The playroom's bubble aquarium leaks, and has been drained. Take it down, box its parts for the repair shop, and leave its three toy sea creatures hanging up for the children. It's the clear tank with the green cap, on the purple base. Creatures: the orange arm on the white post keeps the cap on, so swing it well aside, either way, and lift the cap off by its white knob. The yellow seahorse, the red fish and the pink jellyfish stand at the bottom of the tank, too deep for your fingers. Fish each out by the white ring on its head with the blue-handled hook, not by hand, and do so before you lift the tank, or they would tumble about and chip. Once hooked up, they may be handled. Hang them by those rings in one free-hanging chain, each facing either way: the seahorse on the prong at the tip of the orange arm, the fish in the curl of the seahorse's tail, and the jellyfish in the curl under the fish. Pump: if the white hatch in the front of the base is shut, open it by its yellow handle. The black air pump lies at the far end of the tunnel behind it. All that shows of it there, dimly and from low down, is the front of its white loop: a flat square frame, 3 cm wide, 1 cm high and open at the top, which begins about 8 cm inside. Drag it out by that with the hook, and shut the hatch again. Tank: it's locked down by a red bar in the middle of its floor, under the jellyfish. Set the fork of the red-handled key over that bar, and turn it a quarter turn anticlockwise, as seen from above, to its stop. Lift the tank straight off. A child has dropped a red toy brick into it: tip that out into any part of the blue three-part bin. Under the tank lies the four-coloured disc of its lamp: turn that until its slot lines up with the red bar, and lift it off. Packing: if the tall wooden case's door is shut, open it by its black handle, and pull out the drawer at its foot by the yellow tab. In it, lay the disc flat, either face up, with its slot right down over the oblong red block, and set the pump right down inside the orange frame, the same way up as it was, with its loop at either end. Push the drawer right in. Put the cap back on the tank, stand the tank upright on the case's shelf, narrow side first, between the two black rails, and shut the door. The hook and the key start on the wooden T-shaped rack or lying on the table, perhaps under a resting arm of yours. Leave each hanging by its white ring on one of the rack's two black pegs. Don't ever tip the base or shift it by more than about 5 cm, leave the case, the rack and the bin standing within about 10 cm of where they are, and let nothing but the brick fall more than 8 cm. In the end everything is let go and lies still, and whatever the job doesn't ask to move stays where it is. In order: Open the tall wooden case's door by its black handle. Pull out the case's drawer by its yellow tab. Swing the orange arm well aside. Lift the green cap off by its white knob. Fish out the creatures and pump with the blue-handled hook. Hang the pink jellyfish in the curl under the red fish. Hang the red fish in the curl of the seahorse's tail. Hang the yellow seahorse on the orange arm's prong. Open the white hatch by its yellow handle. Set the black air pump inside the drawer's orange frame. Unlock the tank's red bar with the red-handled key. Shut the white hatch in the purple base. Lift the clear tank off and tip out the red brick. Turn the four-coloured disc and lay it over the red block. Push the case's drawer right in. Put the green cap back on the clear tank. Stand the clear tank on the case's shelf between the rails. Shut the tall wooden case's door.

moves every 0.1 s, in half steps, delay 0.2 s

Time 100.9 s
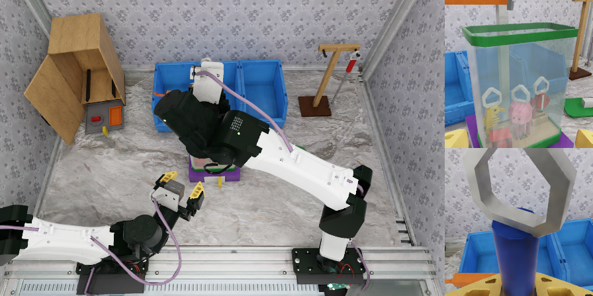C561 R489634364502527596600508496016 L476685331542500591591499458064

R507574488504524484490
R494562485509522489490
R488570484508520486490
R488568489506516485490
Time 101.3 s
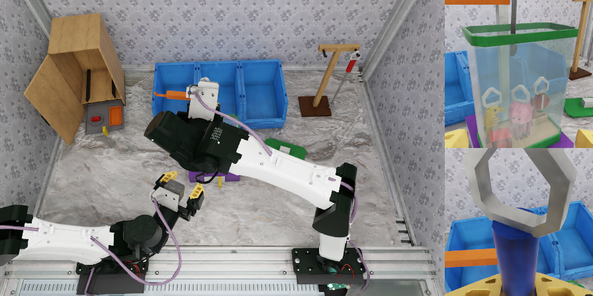C561 R488646362510530595599507488016 L476685331542500591591499458064

R497554494507514483490
R504542500510512490490
R508536502511510492490
R508532502510508490490
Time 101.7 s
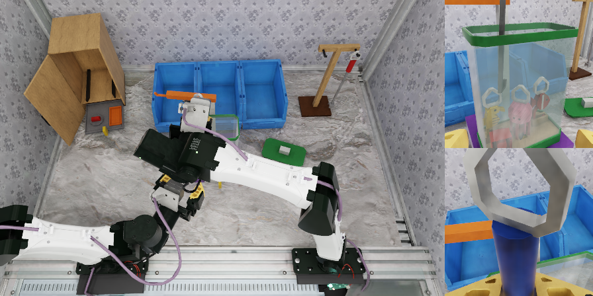C561 R484656361514531594598508483016 L476685331542500591591499458064

R511518501511506492490
R512506502511506492490
R518506501510506490490
R521496500510506490490
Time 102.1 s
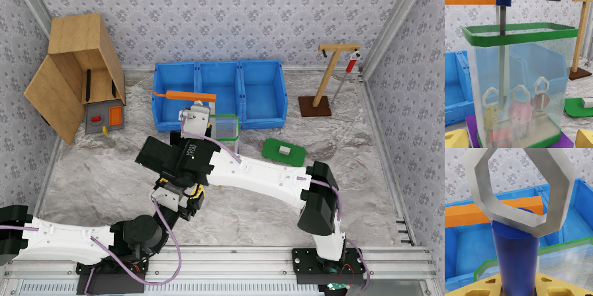C561 R484664361515531594598507482016 L476685331542500591591499458064

R523496499510506487490
R522490501507504488490
R523484504505504487490
R523480504506504490490
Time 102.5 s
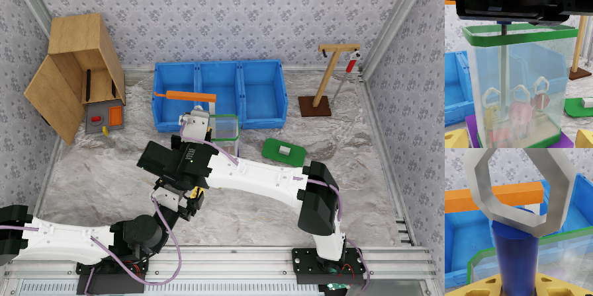C561 R484667361516531594598505482016 L476685331542500591591499458064

R521480503506504490490
R520482502507504488490
R518484501505504487490
R518484501505504487490
